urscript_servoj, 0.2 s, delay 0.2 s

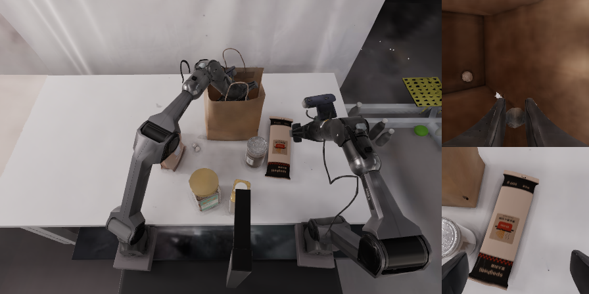R joints 11 62 -55 2 56 -4, 267 -251 238, 55 8 -83, 14 -99 0, 86. L joints -34 130 -129 -30 70 -31, 425 -74 180, 9 -59 -80, 3 -81 59, 14. Camera -183 14 900, 51 0 -86, 0 -100 0
servoj([0.1976, 1.0843, -0.9662, 0.0364, 0.9739, -0.0669]) # right
rq_move(44) # right
servoj([-0.5930, 2.2735, -2.2576, -0.5261, 1.2181, -0.5480]) # left
rq_move(220) # left

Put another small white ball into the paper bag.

rq_move(45) # right
servoj([-0.6140, 2.3220, -2.2686, -0.4743, 1.2301, -0.5844]) # left
rq_move(227) # left
